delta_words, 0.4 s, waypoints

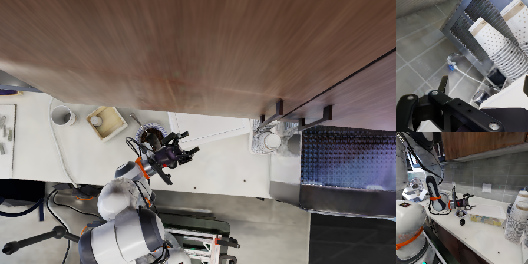R -2 1304 117, 87 -19 46, 45 69 -56, 88. Camera 1560, 1 99 11, 100 -1 0

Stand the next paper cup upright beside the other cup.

R right 140 up 6 near 26 tipnear 22 cw 8 tipright 21
